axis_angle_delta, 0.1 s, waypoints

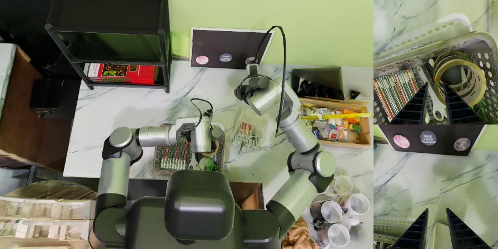R 537 -233 216, 54 7 -84, 11 -99 -1, 33. L 358 -58 77, 23 -8 -97, -33 -95 0, 29. Camera 44 11 1186, 33 -1 -94, 3 -100 2

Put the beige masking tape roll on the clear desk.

right position: 0.0 0.1 -0.1; rotation: 0.07 -0.98 0.17 0.2; gripper: 3.3
left position: -0.2 0.0 -1.2; rotation: 0.53 0.83 -0.20 0.3; gripper: 0.0
